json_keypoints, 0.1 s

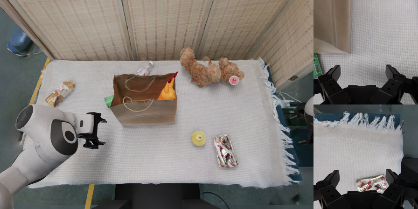R 374 -548 265, 0 0 -100, -100 1 0, 85. L 397 220 165, 9 -37 -93, -100 -2 -9, 85. Camera 215 -15 892, 39 0 -92, -1 -100 0
{"right": {"points": [374.2, -548.7, 385.1, 426.4, -548.9, 265.0, 321.5, -547.6, 265.2]}, "left": {"points": [385.2, 264.0, 276.2, 344.4, 219.2, 160.1, 448.8, 221.1, 170.0]}}

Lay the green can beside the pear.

{"right": {"points": [374.4, -548.9, 385.1, 426.4, -549.2, 265.0, 321.9, -547.8, 265.2]}, "left": {"points": [486.0, 279.4, 255.7, 450.0, 220.0, 144.7, 552.4, 243.2, 148.8]}}
